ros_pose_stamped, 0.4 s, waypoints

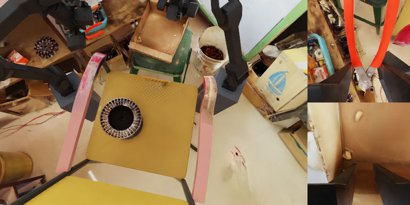R 343 -158 135, 5 -18 -98, 40 90 -15, 23. L 158 248 279, 17 -15 -97, -98 -13 -15, 35. Camera -294 -11 903, 25 -1 -97, -3 -100 0
right_pose: {position: {x: 0.3433, y: -0.1576, z: 0.1352}, orientation: {x: 0.204, y: 0.974, z: -0.085, w: 0.043}}
right_gripper: {position: 0.0234}
left_pose: {position: {x: 0.1584, y: 0.2482, z: 0.2788}, orientation: {x: 0.742, y: -0.660, z: 0.116, w: 0.001}}
left_gripper: {position: 0.0354}

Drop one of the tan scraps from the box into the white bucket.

right_pose: {position: {x: 0.2995, y: -0.1458, z: 0.1393}, orientation: {x: 0.416, y: 0.903, z: -0.107, w: 0.024}}
right_gripper: {position: 0.0219}
left_pose: {position: {x: 0.1583, y: 0.2482, z: 0.2787}, orientation: {x: 0.742, y: -0.660, z: 0.116, w: 0.001}}
left_gripper: {position: 0.0000}
